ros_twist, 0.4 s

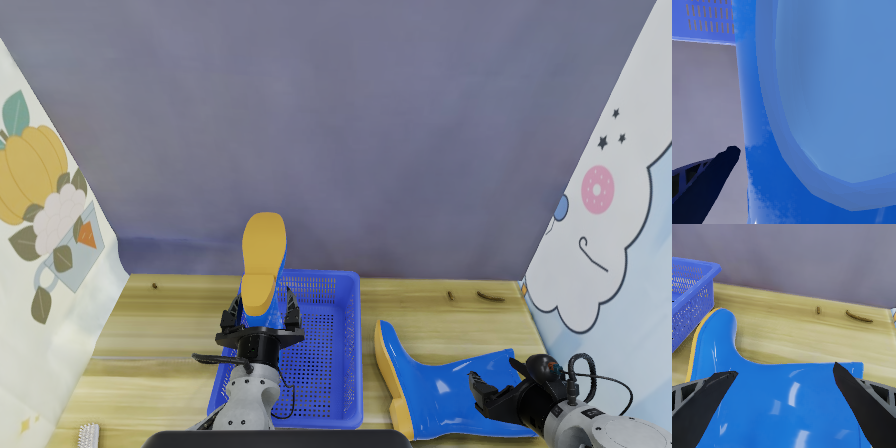R 360 -308 165, 78 19 -59, 24 -97 1, 82. L 492 88 194, 100 1 2, -1 100 -9, 82. Camera 25 -23 785, 75 -2 -67, 0 -100 3

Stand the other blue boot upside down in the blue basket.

right_twist: {linear: {x: 0.031, y: 0.148, z: 0.106}, angular: {x: 0.42, y: 0.05, z: 0.37}}
right_gripper: {position: 0.076}
left_twist: {linear: {x: -0.120, y: -0.001, z: 0.013}, angular: {x: 0.00, y: 0.00, z: 0.00}}
left_gripper: {position: 0.082}
